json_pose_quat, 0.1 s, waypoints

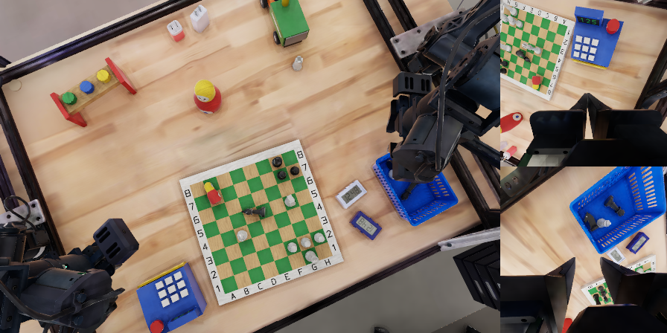R -120 -277 105, -8 8 -99, -85 51 11, 37. L -110 270 143, -13 -22 -97, -28 94 -18, 0. Camera -115 16 704, 10 -5 -99, -42 -91 0
{"right": {"position": [-0.120, -0.277, 0.105], "rotation": [0.015, 0.491, -0.869, -0.056], "gripper": 0.037}, "left": {"position": [-0.110, 0.270, 0.143], "rotation": [0.081, 0.136, -0.982, 0.102], "gripper": 0.000}}

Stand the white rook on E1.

{"right": {"position": [-0.084, -0.272, 0.105], "rotation": [0.021, 0.346, -0.936, -0.067]}, "left": {"rotation": [0.085, 0.133, -0.983, 0.097]}}
